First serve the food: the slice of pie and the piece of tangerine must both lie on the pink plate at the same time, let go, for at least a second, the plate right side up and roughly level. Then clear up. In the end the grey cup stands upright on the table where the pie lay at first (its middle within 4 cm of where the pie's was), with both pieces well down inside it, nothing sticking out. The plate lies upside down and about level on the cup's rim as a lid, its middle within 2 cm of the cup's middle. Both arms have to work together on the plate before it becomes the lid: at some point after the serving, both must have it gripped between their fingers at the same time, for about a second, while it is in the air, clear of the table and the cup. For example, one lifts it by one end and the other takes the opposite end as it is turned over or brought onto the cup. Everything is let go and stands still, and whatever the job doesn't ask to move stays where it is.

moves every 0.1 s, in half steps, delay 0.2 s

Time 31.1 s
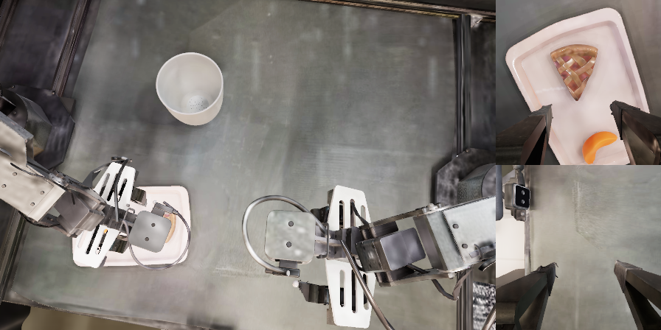C576 R518624248462592489509516598052 L453657265517598494471499404061

L509540505
L508538503
L503528506
L499526506
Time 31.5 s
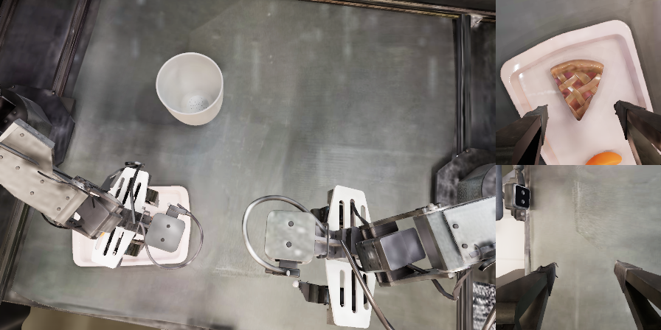C576 R518624248462592489509516598052 L456663264517598494472499404061

L497526507
L495526509
L493526509
L493526509
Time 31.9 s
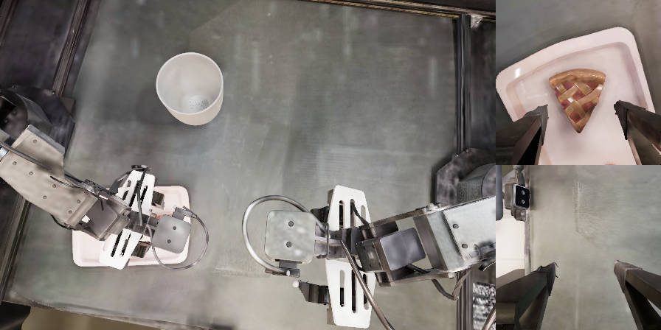C576 R518624248462592489509516598052 L457665264517598493472498404061

L493528509
L491522509
L490516512
L489512510
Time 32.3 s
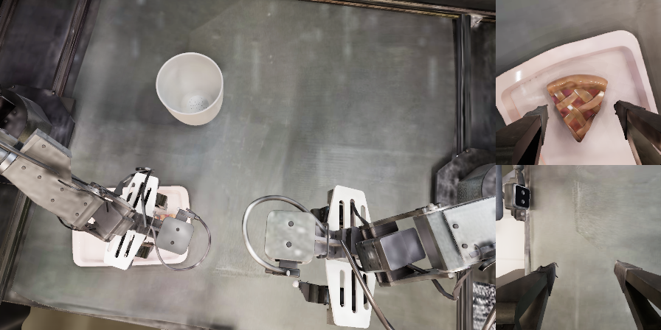C576 R518624248462592489509516598052 L458668264517598493472499404061

L488512512
L489510510
L489510510
L493508509
L495504505
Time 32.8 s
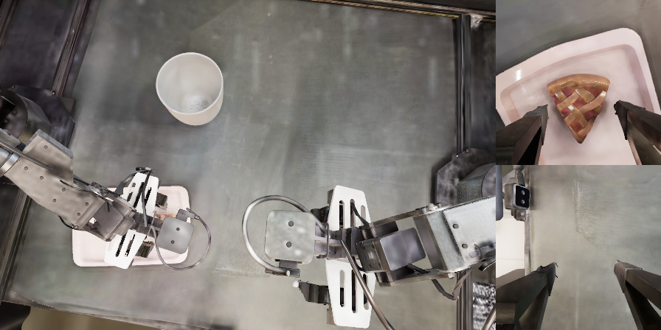C576 R518624248462592489509516598052 L457669264517598494472499404061

L496502503
hold
hold
hold
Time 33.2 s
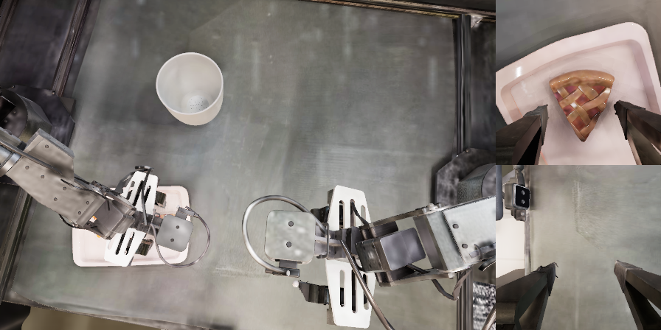C576 R518624248462592489509516598052 L457670265516599494472499404061

L498502500500500500494
L500500500500500500494
L502500498500500500488
L500500500500500500488
L502498498500500500488
L500498500500500500488
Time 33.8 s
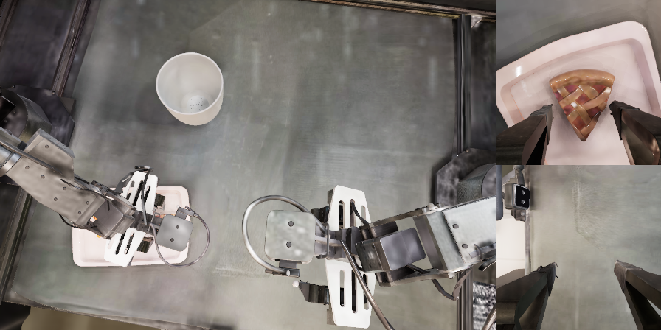C576 R518624248462592489509516598052 L456670265516599495472499404047

L502498498500500500488
L502498498500500498488
L502498498500500498488
L502498498500500498488
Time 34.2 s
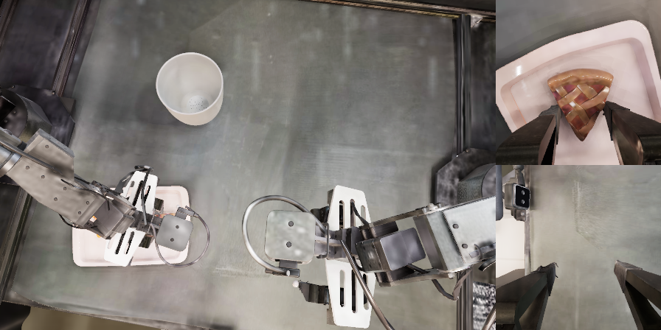C576 R518624248462592489509516598052 L456670265516599495472499404036

L502498498500500500494
L502500500500502500494
L500500500500500500494
L500500498500500500504
